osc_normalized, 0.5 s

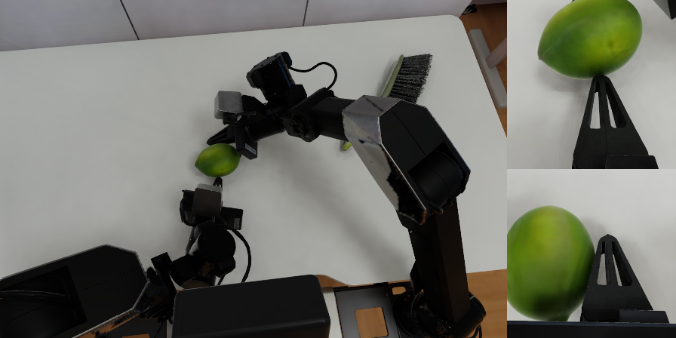R 356 39 51, -2 86 -50, 100 -2 -7, 0. L 271 37 44, 92 -21 -32, -24 -97 -4, 0. Camera 66 -7 673, 34 -4 -94, -11 -99 0

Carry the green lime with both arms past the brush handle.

[0.006, -0.214, 0.343, -0.001, 0.001, -0.306, 1.00, 0.011, -0.127, 0.331, -0.005, -0.022, -0.304, 1.00]
